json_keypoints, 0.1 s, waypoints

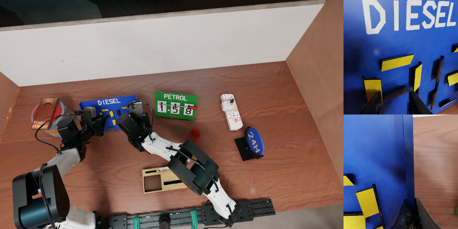R 464 80 102, 87 3 -50, 4 -100 0, 5. L 452 248 106, 79 -43 -44, -36 -90 23, 23. Camera 49 -50 878, 45 -3 -89, -10 -99 -2
{"right": {"points": [359.7, 75.8, 161.5, 463.2, 92.3, 101.7, 464.1, 67.2, 101.6]}, "left": {"points": [357.2, 300.2, 158.9, 443.9, 228.9, 111.2, 459.7, 267.9, 101.2]}}

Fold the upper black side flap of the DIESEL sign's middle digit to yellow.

{"right": {"points": [359.3, 76.3, 160.9, 463.2, 90.7, 101.6, 463.9, 68.9, 101.6]}, "left": {"points": [332.9, 303.7, 166.9, 420.7, 233.9, 118.9, 435.9, 273.3, 109.1]}}
